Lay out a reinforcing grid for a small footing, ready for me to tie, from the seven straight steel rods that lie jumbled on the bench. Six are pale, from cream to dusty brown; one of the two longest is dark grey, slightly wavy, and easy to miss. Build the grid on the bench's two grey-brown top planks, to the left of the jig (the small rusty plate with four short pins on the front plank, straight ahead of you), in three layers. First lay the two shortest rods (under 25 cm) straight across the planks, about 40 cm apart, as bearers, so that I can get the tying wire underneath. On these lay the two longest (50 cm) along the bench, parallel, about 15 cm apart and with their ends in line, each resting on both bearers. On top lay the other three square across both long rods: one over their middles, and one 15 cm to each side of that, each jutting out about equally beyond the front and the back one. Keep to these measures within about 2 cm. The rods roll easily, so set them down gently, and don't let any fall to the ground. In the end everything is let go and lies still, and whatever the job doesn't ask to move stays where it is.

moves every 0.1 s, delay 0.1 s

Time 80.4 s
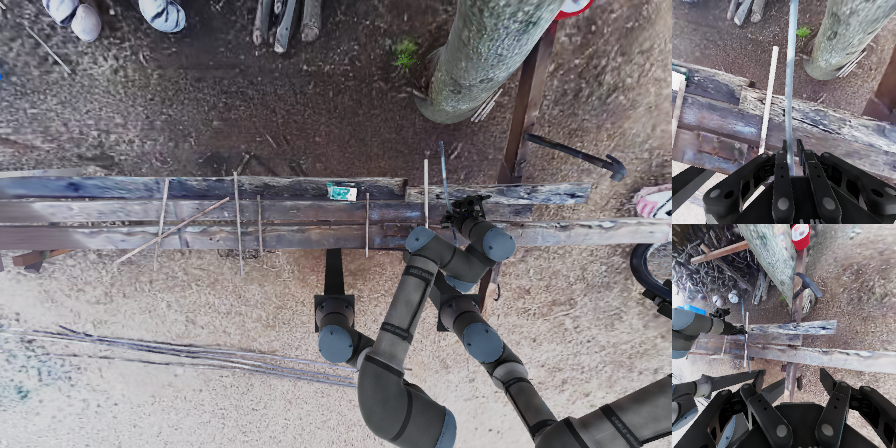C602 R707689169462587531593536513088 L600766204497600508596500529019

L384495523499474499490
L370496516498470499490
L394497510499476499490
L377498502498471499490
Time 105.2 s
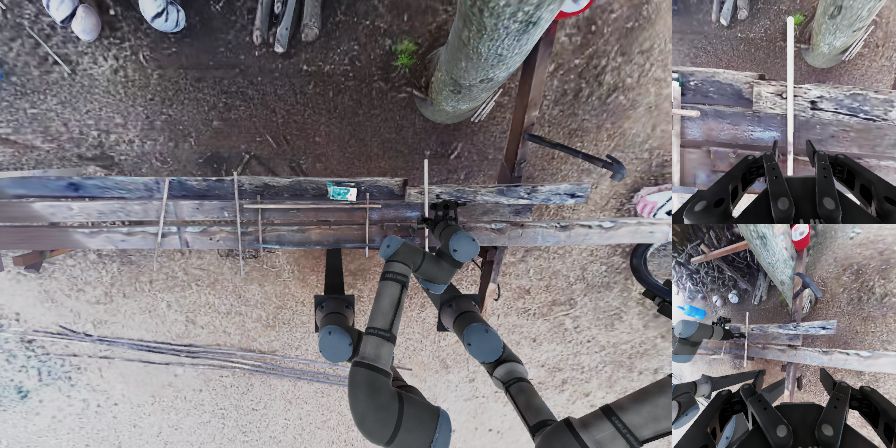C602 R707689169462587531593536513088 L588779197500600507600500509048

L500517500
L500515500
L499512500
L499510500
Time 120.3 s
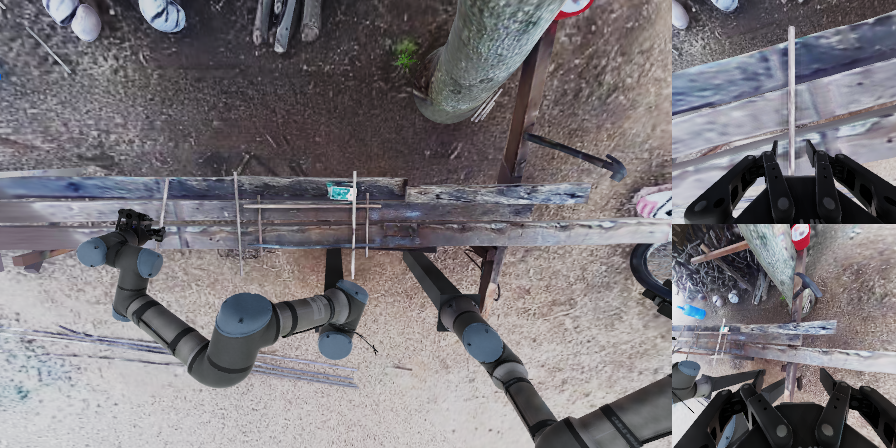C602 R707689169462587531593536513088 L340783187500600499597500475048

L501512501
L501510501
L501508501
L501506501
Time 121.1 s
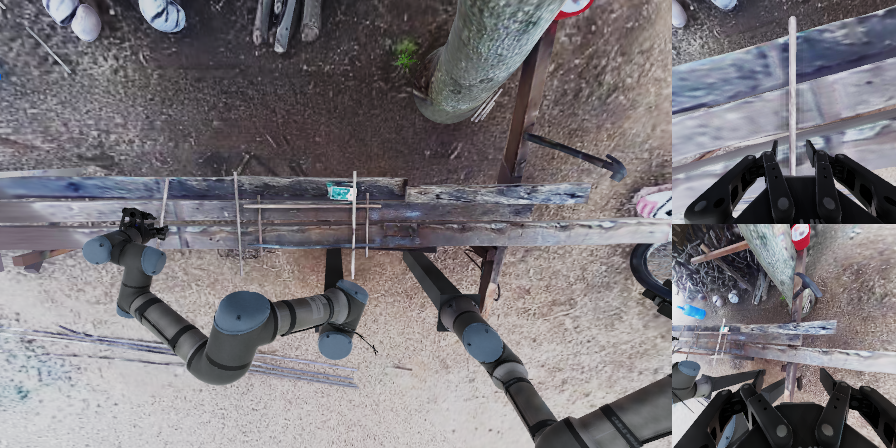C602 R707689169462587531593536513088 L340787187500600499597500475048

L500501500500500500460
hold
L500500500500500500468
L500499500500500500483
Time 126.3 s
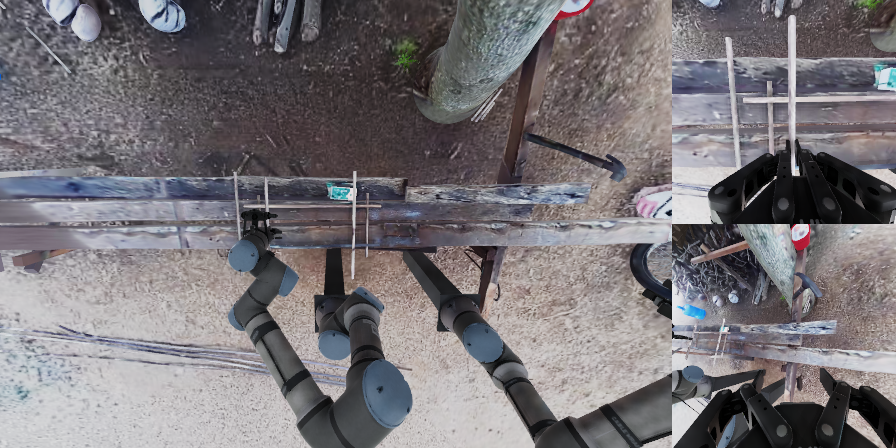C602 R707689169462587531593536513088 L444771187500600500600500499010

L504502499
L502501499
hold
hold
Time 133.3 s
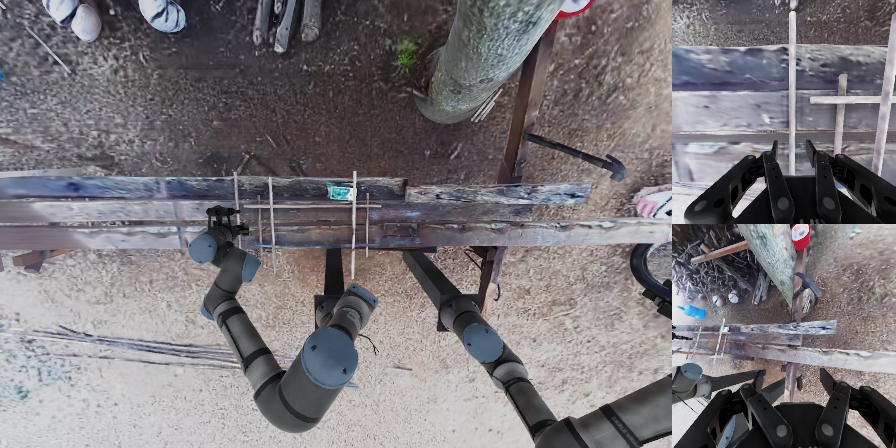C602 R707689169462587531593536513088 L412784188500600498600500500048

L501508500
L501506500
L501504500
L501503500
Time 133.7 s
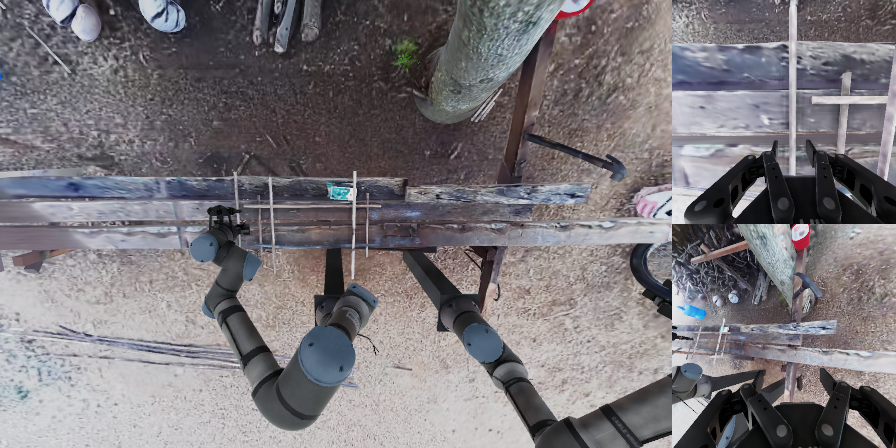C602 R707689169462587531593536513088 L412786188500600498600500500048

L501502499500500500460
L502502499500500500460
L501502499500500500460
L501501500
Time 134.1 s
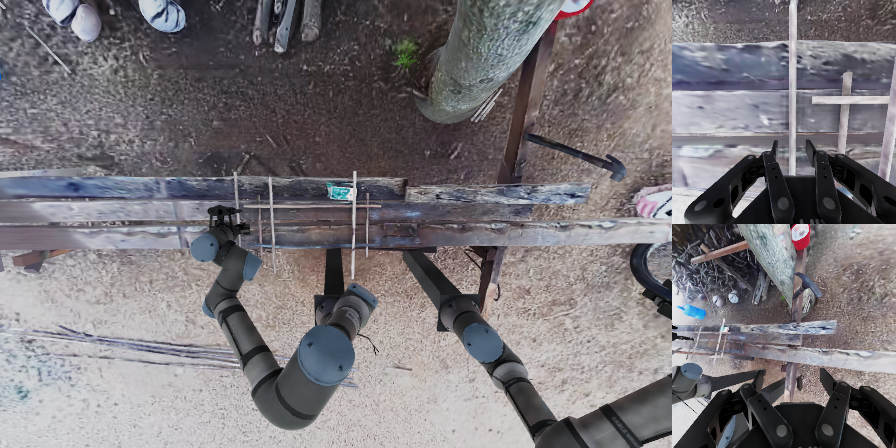C602 R707689169462587531593536513088 L412786188500600498600500500040

L501500500500500500468
L500500500500500500483
L500496500500500500491
L500492500500500500491
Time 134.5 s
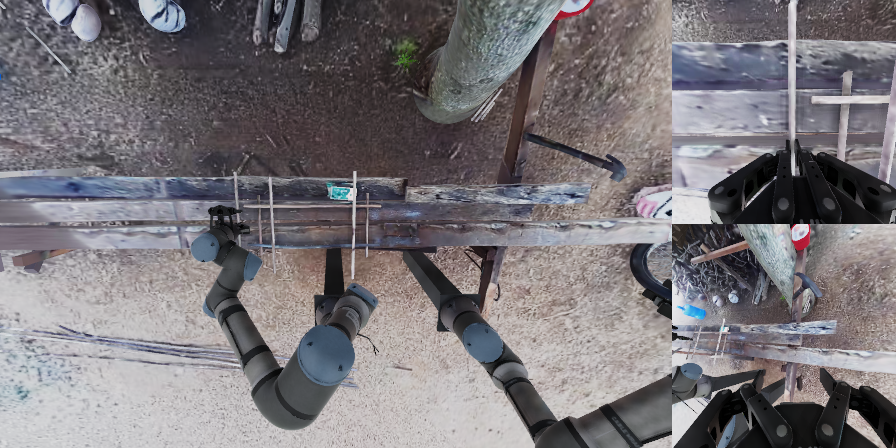C602 R707689169462587531593536513088 L413787187500600498600500500010

L500486500500500500491
L500480500
L499476501
L499474501
L499473501
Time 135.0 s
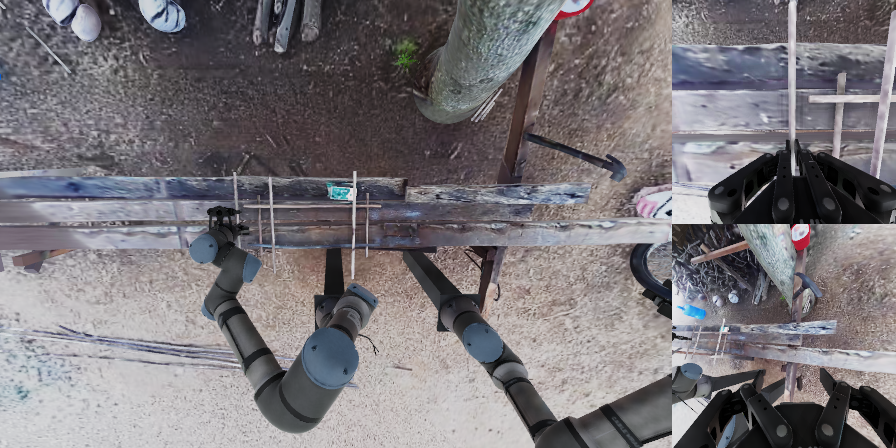C602 R707689169462587531593536513088 L413783187500600498600500500010

L499478501
L499478501
L499478501
L499476501
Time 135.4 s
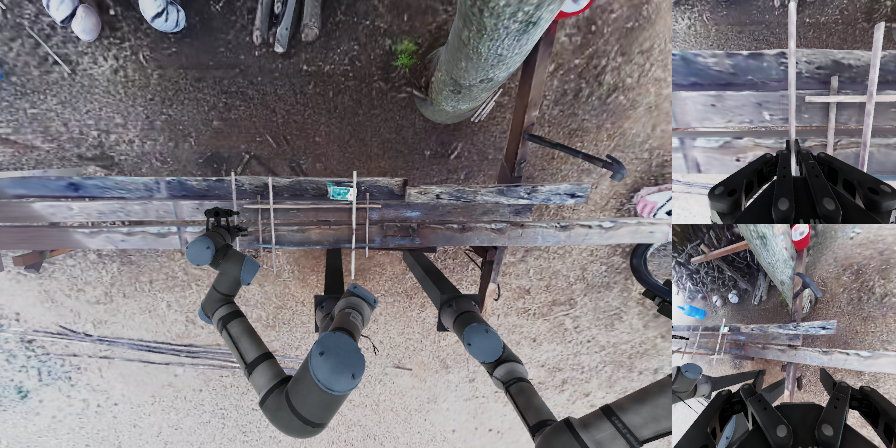C602 R707689169462587531593536513088 L413778187500600498600500500010

L499474501
L499473500
L499478500
L499484500
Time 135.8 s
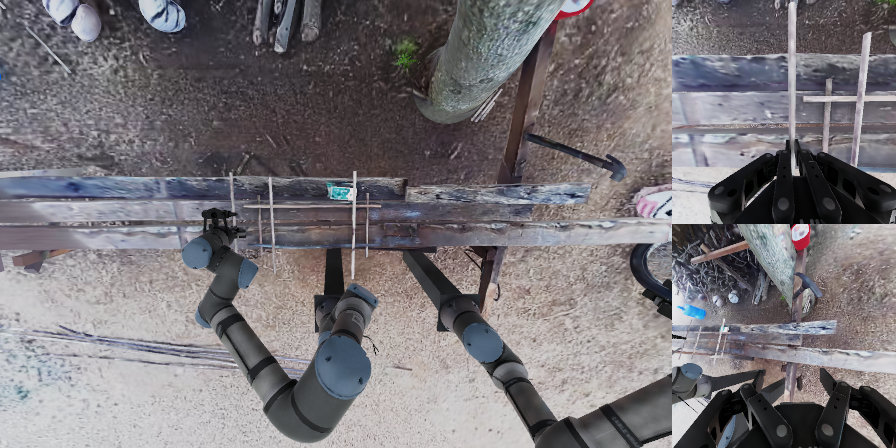C602 R707689169462587531593536513088 L413773187500600498600500500010

L499489500
L498493500
L498495501
L498497501
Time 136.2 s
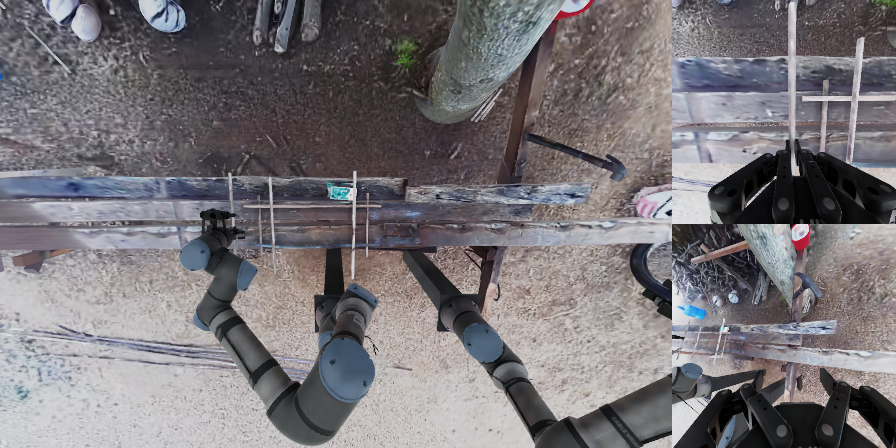C602 R707689169462587531593536513088 L413770187500600498600500500010

L499498500
hold
hold
hold
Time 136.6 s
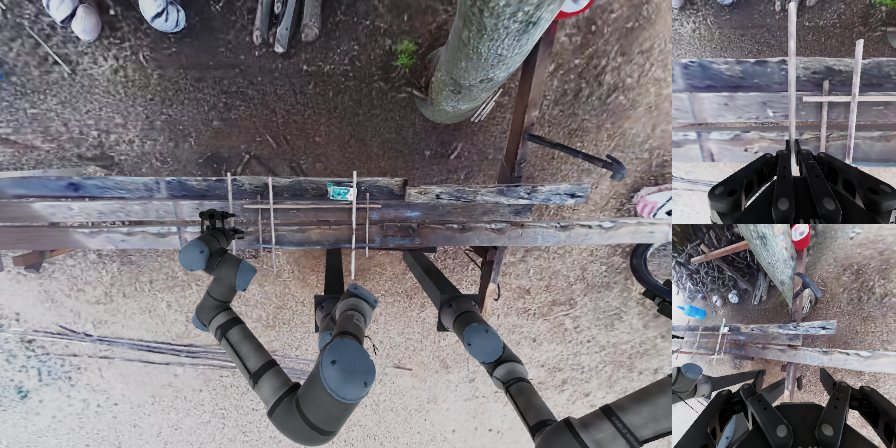C602 R707689169462587531593536513088 L413769187500600498600500500010

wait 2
L517501504
L559500512
L615500517
L607499516
L646502508501500500491
L612502502
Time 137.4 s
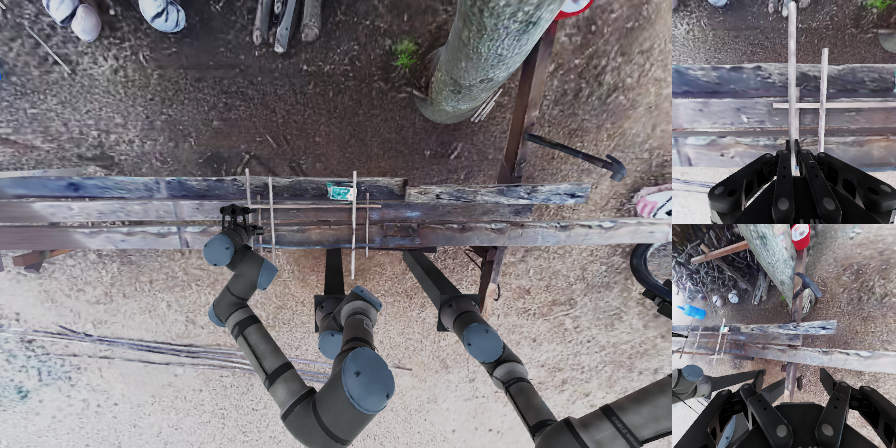C602 R707689169462587531593536513088 L432769191500600498600500500010

L637506490
L603506489
L612509479502500500491
L595509477
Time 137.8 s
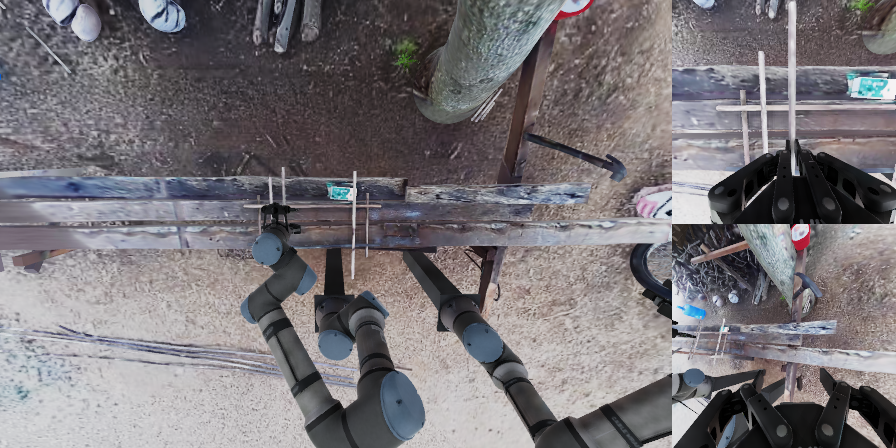C602 R707689169462587531593536513088 L462770192500600499600500500010

L571507480
L546505486
L526503492
L513502496
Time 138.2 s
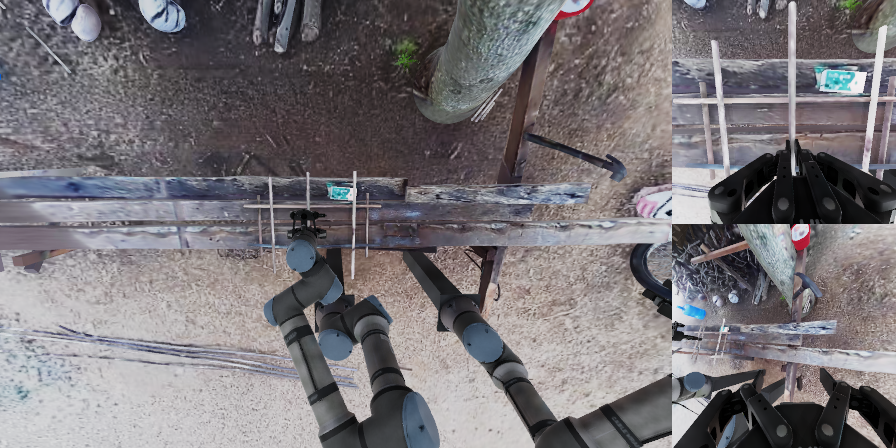C602 R707689169462587531593536513088 L480771187499600500600501500010

L506501498
L503500499
hold
hold
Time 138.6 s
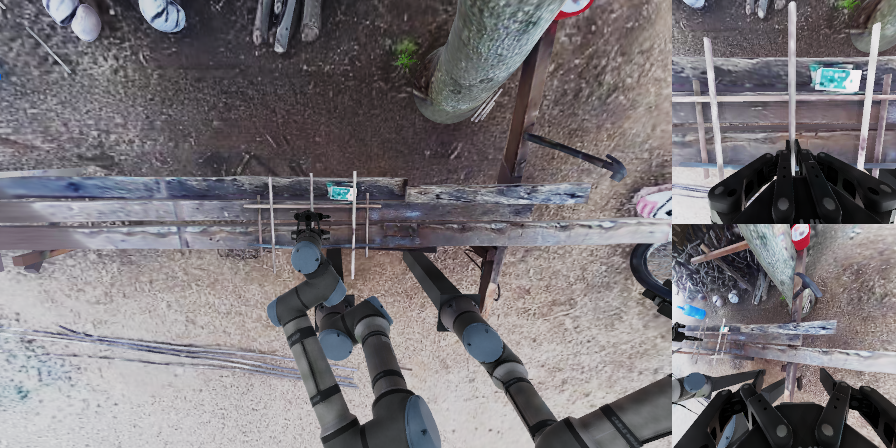C602 R707689169462587531593536513088 L483772187500600500600500500010

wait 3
L500505500
L500509500
L500513500
L500516500
L500517500
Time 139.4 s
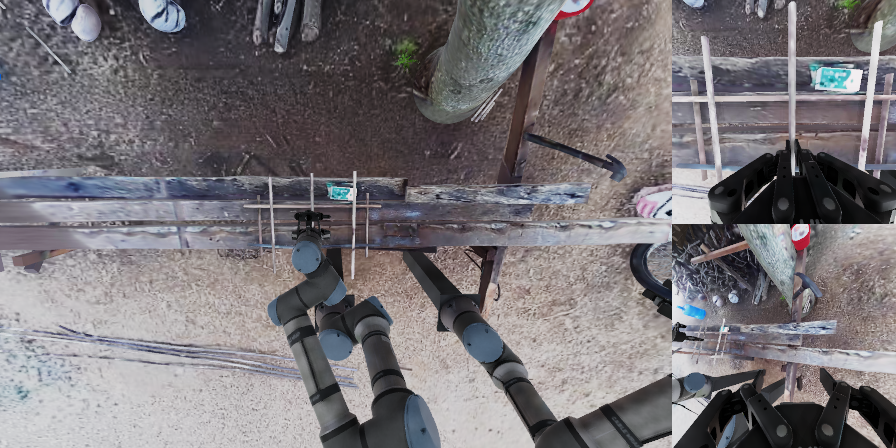C602 R707689169462587531593536513088 L483773187500600501600500500010

L500518500
L500517500
L500515500
L500512500
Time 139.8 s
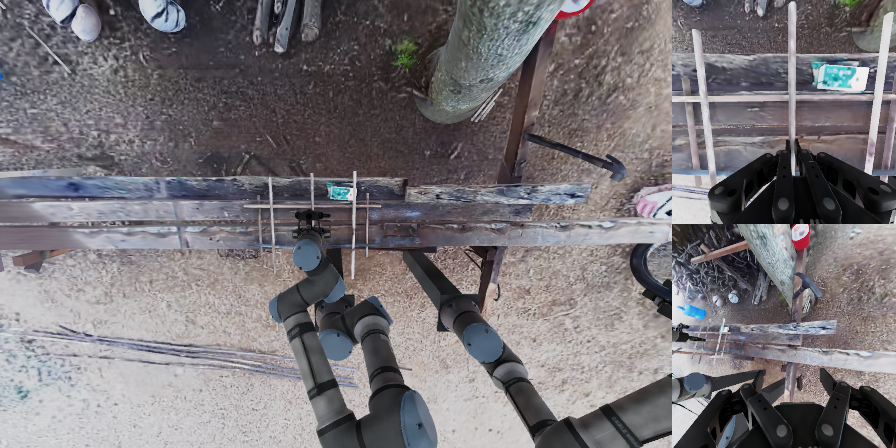C602 R707689169462587531593536513088 L483777187500600500600500500010

L500510500
L500507500
L500506500
L500504500500500500528
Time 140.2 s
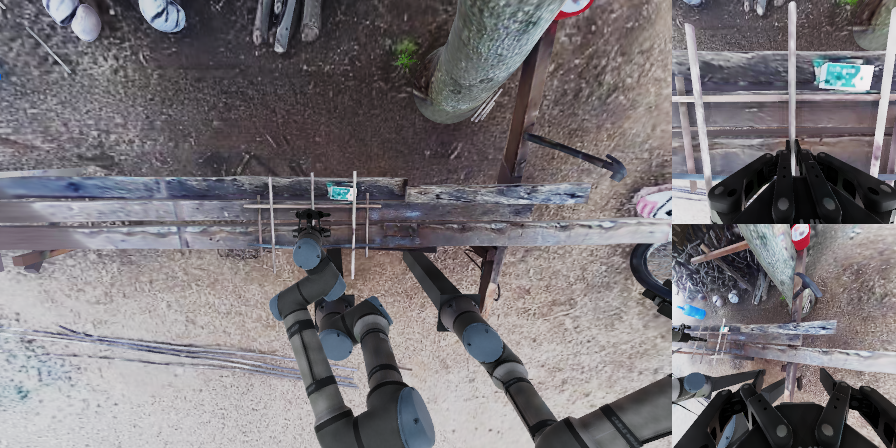C602 R707689169462587531593536513088 L483779187500600500600500500010

L500503500500500500528
L500502500500500500528
L500501500500500500528
L500495500500500500516
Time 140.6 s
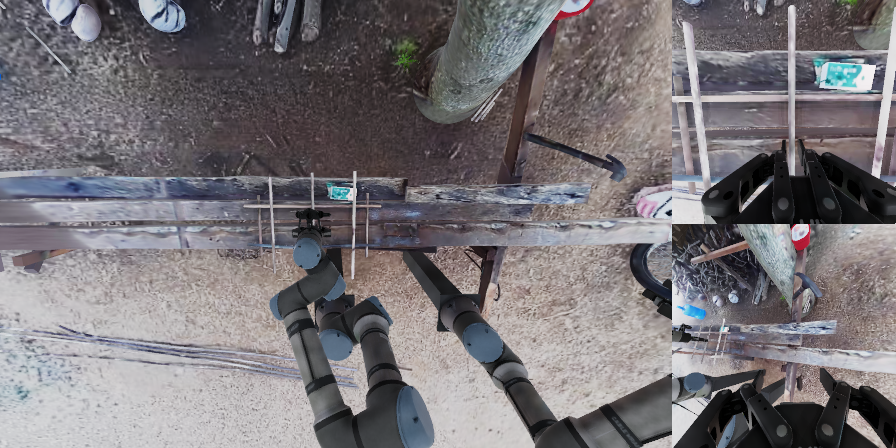C602 R707689169462587531593536513088 L483780187500600501600500500029

L500488500
L500482500500500500540
L500477500500500500540
L500475500500500500540
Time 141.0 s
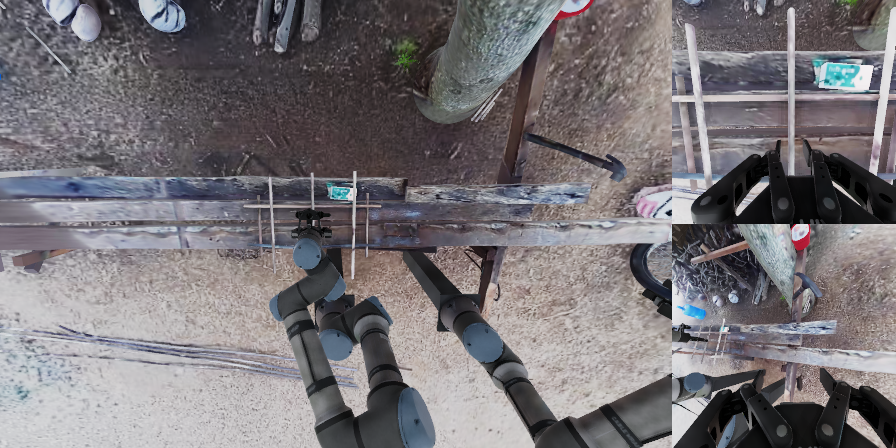C602 R707689169462587531593536513088 L483778187500600500600500500038

L500474500500500500540
L500474501500500500536
L500477501500500500521
L500477501500500500510
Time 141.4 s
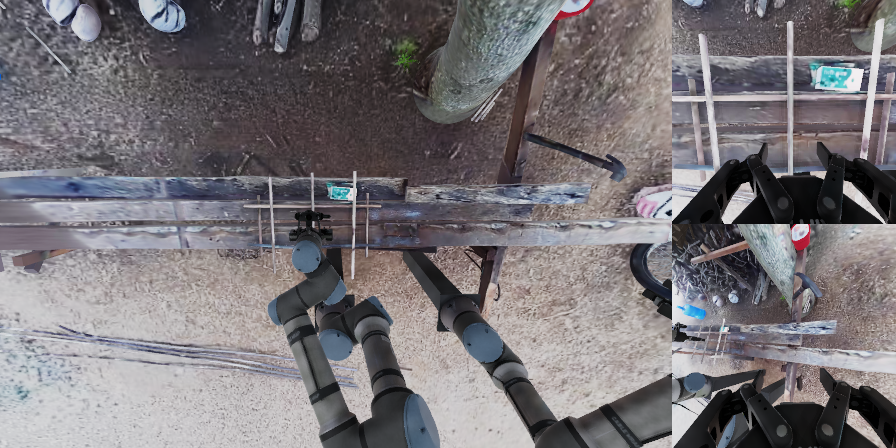C602 R707689169462587531593536513088 L483773187500600500600500500078

L500477500500500500510
L500476500
L500474500
L500474500
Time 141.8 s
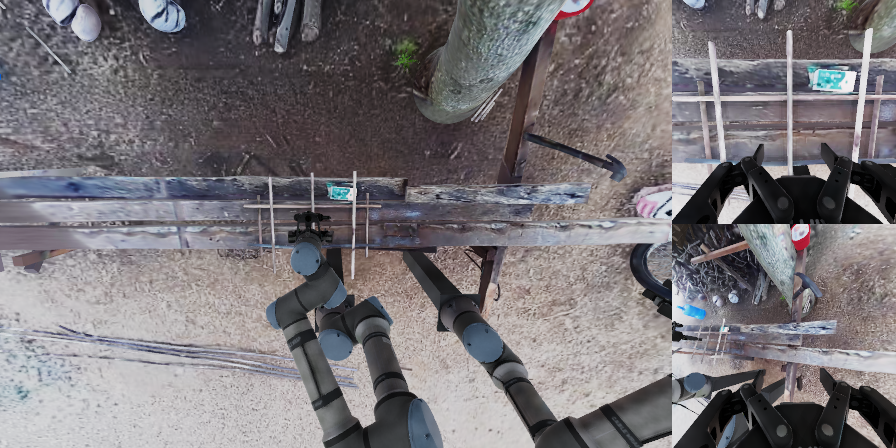C602 R707689169462587531593536513088 L483768187500600500600500500088

L500473500
L500473500
L500479501
L500479501
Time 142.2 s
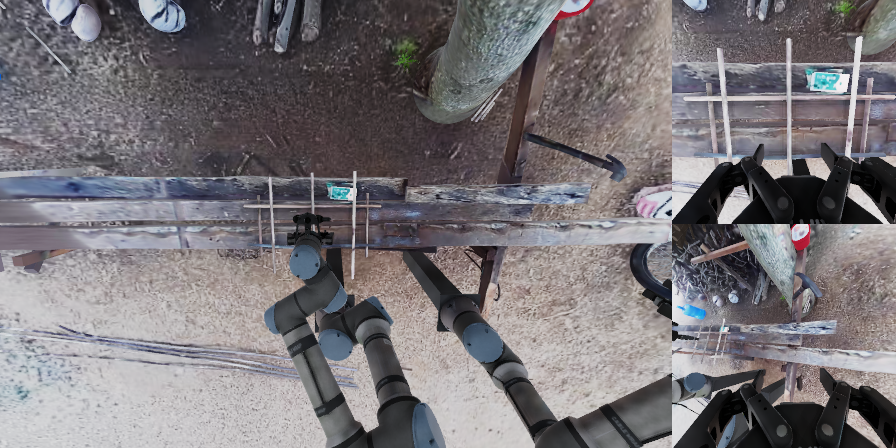C602 R707689169462587531593536513088 L483762187500600500600500500088

L500479501
L500477500
L500475500
L500474500
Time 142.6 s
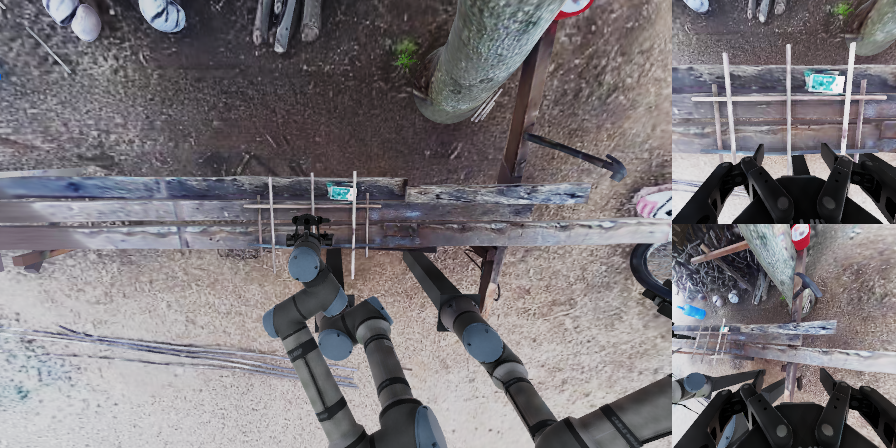C602 R707689169462587531593536513088 L483757187500600500600500500088

L500477500
L500483500
L500488500
L500493500
